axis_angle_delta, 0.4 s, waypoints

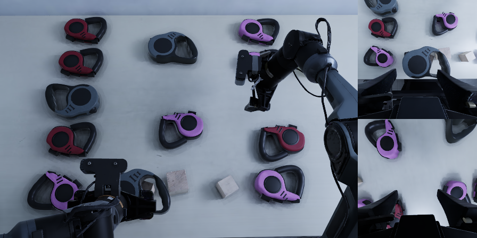R 414 -202 92, 4 26 -97, 98 -18 0, 99. L 121 117 158, 34 -1 -94, 0 -100 1, 99. Camera 1 5 851, 40 -2 -92, 0 -100 2

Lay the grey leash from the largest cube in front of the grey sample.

right position: 0.0 0.0 0.0; gripper: 10.0
left position: 2.0 0.1 -5.4; rotation: 0.68 -0.55 -0.48 0.3; gripper: 10.0
